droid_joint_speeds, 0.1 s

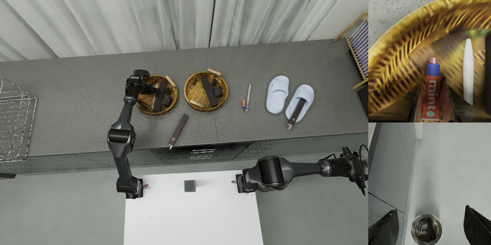R joints -90 82 -73 6 45 -5, 22 -678 173, 7 -67 -74, -99 -10 0, 60. L joints -10 122 -107 -2 54 -2, 517 200 32, 42 -9 -90, -20 -98 0, 13. Camera -43 -8 1017, 33 2 -94, -5 -100 -3

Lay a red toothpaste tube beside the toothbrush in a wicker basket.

[0.00, 0.00, 0.00, 0.00, 0.00, 0.00, 0.40, 0.00, 0.00, -0.02, 0.00, 0.02, 0.00, 0.93]
